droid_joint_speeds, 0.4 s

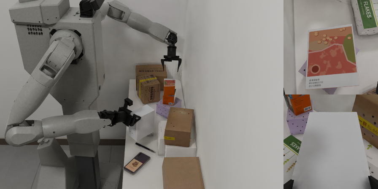R joints 37 -23 12 130 -2 -20 26, 325 -63 260, 62 68 -39, 74 -68 -2, 65. L joints 45 77 -66 -89 31 -5 67, 509 397 297, 0 -65 -76, -100 1 0, 89. Camera 505 -1542 1421, -8 82 -56, 100 10 0

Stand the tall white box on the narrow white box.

[-0.28, -0.04, 0.26, -0.06, 0.07, -0.10, 0.17, 0.39, 0.00, 0.00, 0.00, 0.00, 0.00, 0.00, 0.00, 0.00]
